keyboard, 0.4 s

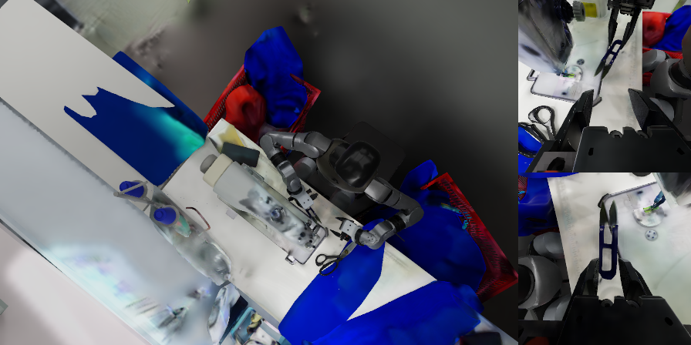R 202 1402 108, 41 76 -51, -82 6 -57, 26. L 315 1359 24, -67 66 35, 47 0 88, 49. Camera 1451, 0 98 17, 100 0 0

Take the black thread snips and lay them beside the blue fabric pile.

R> d26 r3 s13 q6 j1 x26 L> a9 f4 w6 i1 e7
